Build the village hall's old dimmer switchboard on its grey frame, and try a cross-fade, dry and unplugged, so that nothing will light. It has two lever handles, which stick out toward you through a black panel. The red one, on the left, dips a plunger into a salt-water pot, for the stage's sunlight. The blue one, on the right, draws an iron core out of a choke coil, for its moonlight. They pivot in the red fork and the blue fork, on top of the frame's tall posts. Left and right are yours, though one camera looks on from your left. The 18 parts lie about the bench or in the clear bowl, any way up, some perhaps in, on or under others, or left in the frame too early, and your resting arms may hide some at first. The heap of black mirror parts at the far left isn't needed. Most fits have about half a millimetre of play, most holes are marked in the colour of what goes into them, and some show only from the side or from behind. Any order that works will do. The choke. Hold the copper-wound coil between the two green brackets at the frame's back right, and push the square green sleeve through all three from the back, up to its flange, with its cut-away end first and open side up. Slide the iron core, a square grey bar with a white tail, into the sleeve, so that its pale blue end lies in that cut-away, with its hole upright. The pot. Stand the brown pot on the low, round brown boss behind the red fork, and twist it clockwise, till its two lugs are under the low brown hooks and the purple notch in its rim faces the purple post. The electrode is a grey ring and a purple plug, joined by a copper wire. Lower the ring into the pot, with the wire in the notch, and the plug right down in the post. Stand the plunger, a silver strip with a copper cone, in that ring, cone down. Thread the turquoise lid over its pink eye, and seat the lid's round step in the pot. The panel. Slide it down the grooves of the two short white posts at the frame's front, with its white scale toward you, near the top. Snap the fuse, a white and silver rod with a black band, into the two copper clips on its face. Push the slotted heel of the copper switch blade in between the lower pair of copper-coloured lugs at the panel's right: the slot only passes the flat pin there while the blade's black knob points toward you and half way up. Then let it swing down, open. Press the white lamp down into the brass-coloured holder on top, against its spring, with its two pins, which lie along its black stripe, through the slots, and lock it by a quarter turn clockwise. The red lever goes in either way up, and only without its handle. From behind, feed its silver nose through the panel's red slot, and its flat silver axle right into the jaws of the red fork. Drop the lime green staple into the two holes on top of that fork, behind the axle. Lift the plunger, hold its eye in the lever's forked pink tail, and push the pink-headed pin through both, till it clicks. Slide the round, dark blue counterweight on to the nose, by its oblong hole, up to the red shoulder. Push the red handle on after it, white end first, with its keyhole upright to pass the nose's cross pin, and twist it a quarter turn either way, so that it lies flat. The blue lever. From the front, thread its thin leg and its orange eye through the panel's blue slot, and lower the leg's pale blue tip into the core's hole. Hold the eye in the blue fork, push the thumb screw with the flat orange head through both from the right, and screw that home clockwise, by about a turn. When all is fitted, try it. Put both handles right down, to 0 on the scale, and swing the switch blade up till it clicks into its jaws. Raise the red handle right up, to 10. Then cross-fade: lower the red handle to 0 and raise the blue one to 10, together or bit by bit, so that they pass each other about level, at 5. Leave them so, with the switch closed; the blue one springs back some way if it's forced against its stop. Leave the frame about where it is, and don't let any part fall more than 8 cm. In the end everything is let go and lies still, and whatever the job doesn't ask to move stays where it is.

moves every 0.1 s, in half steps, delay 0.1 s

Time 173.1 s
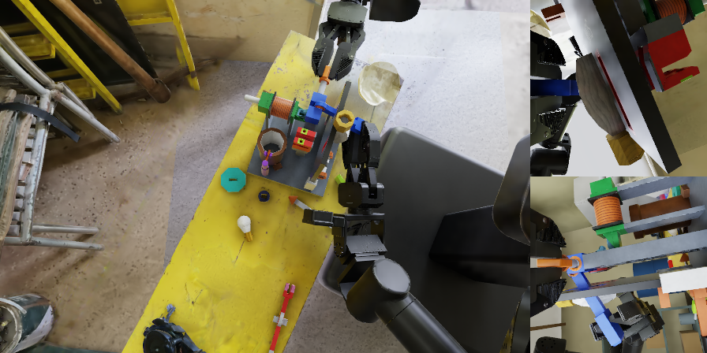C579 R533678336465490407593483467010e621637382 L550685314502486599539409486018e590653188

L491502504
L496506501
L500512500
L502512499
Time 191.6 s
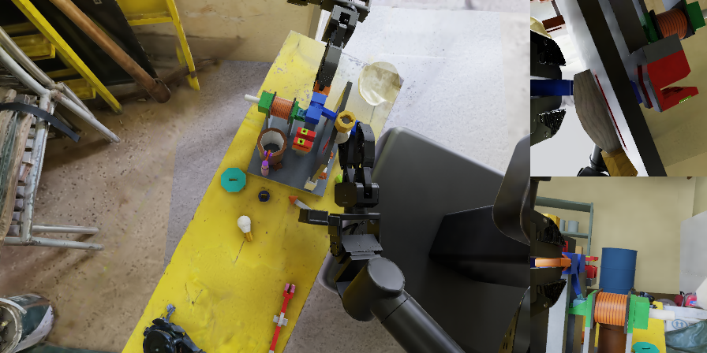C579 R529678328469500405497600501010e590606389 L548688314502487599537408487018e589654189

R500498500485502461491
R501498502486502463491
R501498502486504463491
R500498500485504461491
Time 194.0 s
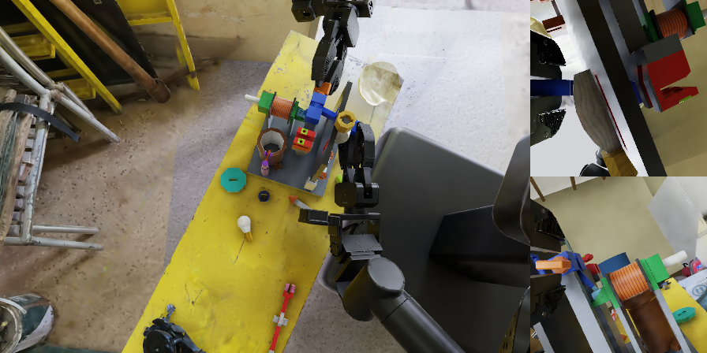C579 R529678328466500406540590486025e585610384 L548688314502487599537408487018e589654189

R514500533510508526500 L498504501503502507490
R521496539512516527500 L498504501502500506516
R524492530511522524500 L498502501501500504516
R529486526508528521500 L498504471501500502514
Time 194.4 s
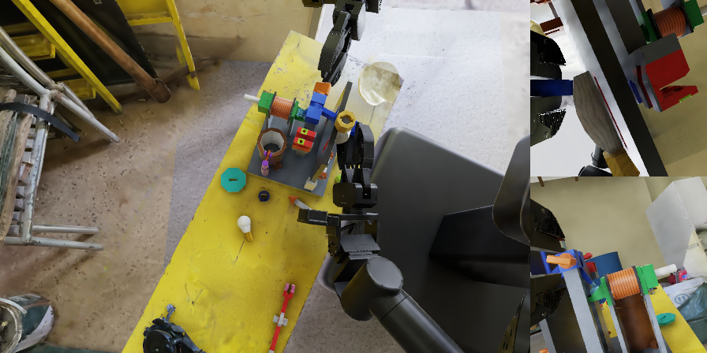C579 R532679335458502409525596491025e595607391 L548688314502486599540410486022e588654189

R531484520507528519500e615486538 L500510442498500501507
R521486509502516512500e574494521 L497512452
R526482512505512513500 L496518455489500506500
R535476519511516519500 L494522443481500511500
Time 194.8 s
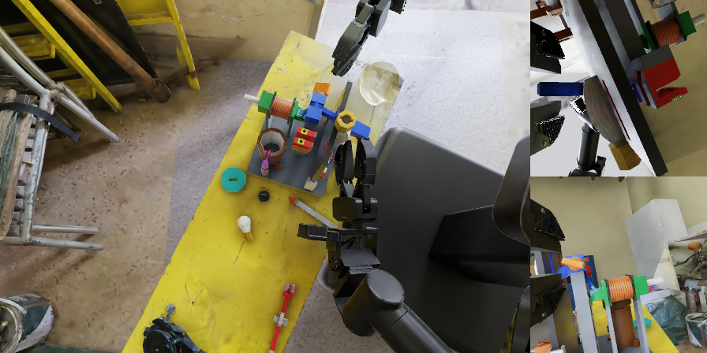C579 R538676340443501418511599494025e615603398 L548690305503488599541410488032e588651184

R533484520509514514500 L494522451482500509500
R537476514512508515500 L496522461478500510500
R545468524519508523500 L493528460471500515500
R536476523513508517500 L496520465479502512500
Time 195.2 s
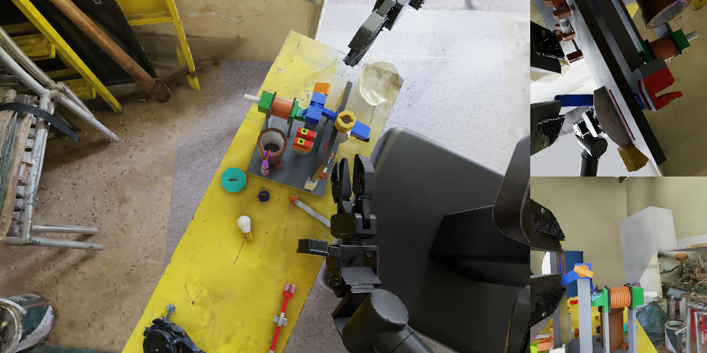C579 R545673345437502423500600502025e628600399 L546695297502503600548412502032e588646177

R536476516513506517500 L497522469478502510500
R546468526518506521500 L494530462471502513500
R535476525513506517500 L496520467479502512500
R532476518511506517500 L496520467479502512500e505478479
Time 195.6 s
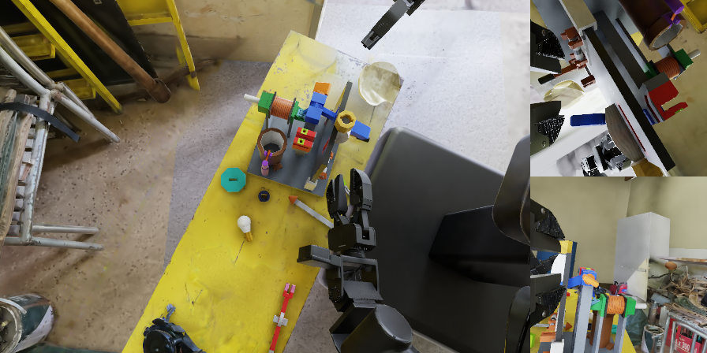C579 R553668351432502426488598513025e645596398 L545700290502520598555418516032e587640170

R540472521516506520500 L493530460470500516500
R530482519511506511500 L490534450464500518500
R506490504 L494532449466502517500
R497494497 L497518469480520548500
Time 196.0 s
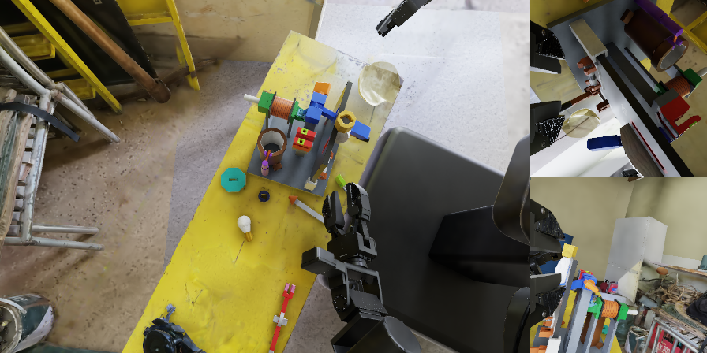C579 R559665354429501429480596521025e654595395 L543707281498543590564431534032e587635165

R499498496 L500506489493538577500
L510500503498546586500
L511504500496546587500
L508502499496548587500
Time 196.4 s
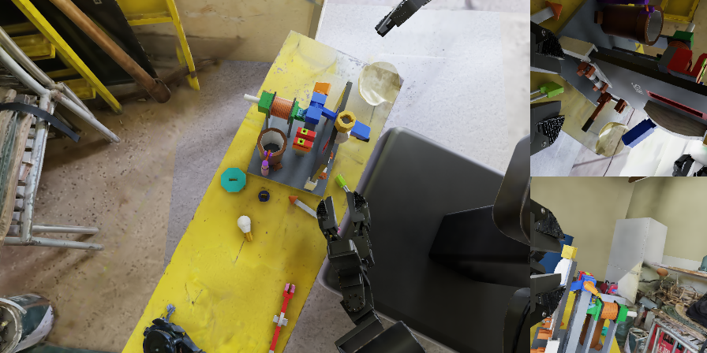C579 R559664354430501429480596521025e654595395 L542707280497545589598483512032e584631162

L506502500497548589500e482500498
L504504500497546589500e483502500
L504504499499546588500
L504502499497548589500
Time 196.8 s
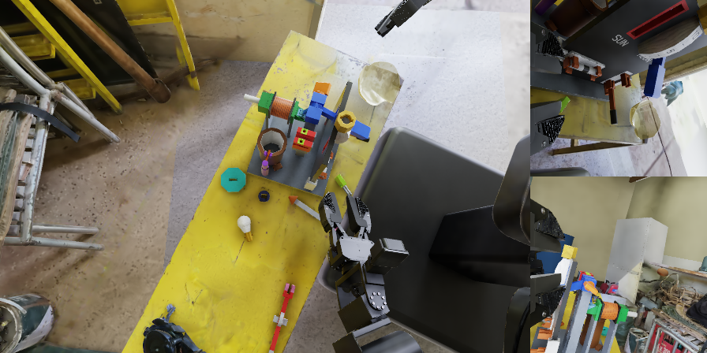C579 R559664354430501429480596521025e654595395 L543707280497545589591539484032e580631161

L501504497494548588500
L502502499496546587500
L503500501499548588500
L503500501497548589500
